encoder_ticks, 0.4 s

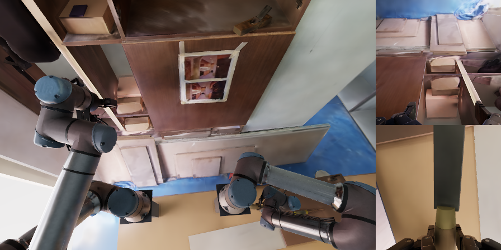R joints -30 -17 136 -191 -98 -203, -34 -507 129, 3 34 -94, -100 9 0, 32. L joints 72 -126 113 -103 -81 -15, 377 324 868, 47 1 -88, 1 100 2, 87. Camera -101 -26 1489, 49 -2 -87, -7 -100 -2
1706,1854,3596,-128,931,-265,32,2867,615,3332,877,1131,1880,87

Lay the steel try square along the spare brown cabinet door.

1729,1654,3542,125,933,-259,0,2867,615,3332,877,1131,1880,88
